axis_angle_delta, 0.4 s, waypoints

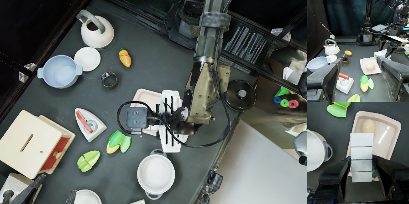R -83 -59 123, 28 11 -95, 47 -88 4, 37. L 37 178 260, 10 -99 -2, -99 -10 1, 68. Camera -101 10 698, 11 -20 -97, -87 -49 0

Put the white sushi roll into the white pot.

right position: -6.6 12.1 0.9; rotation: 0.04 0.04 1.00 26.4; gripper: 2.9
left position: 0.0 0.0 0.0
